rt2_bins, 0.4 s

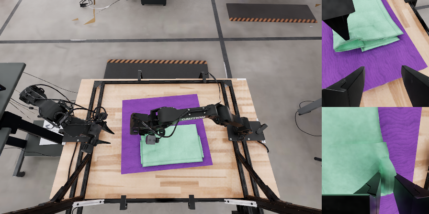R -43 108 154, -3 47 -88, -6 88 47, 12. L -91 247 245, -18 -69 -70, -97 25 0, 39. Camera -253 8 928, 42 0 -91, -1 -100 -1

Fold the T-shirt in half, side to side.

0 128 121 146 130 127 131 255 128 128 128 128 128 128 128
